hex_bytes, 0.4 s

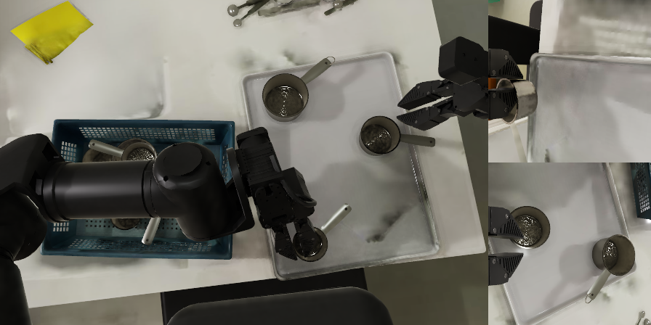R 261 764 240, -45 89 3, 15 4 99, 19. L 62 771 3, 22 85 -49, 95 -7 30, 12. Camera 862, -4 98 19, 100 4 0

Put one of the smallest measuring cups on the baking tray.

800800800800800800D0A87A8A099F7B1753780FFF
